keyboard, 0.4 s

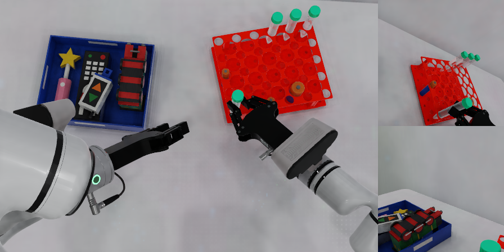R 88 832 275, -58 39 72, 77 -1 64, 16. L -28 719 194, 66 57 49, 70 -70 -14, 36. Camera 932, 0 96 27, 100 0 0

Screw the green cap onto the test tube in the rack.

R> f11 x16
